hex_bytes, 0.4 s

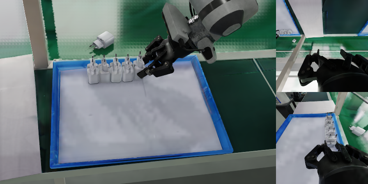R 59 668 733, -75 65 -11, -14 0 99, 39. L -496 302 519, -8 87 49, -99 0 -16, 87. Camera 706, 6 72 69, 100 -8 0

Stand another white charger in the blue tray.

7E881D83C800800800ED1800800800800800800000
